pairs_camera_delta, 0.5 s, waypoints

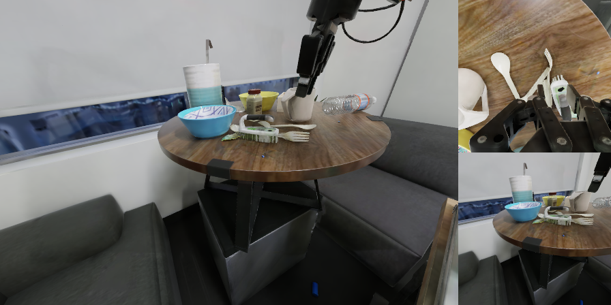R 162 -134 326, -7 82 57, -63 40 -66, 35. Camera 168, -7 -88 -47

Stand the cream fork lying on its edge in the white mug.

position x=+0 y=+90 z=+45 rotation rx=+0.2 ry=-7.5 rz=-3.0 grip=+1
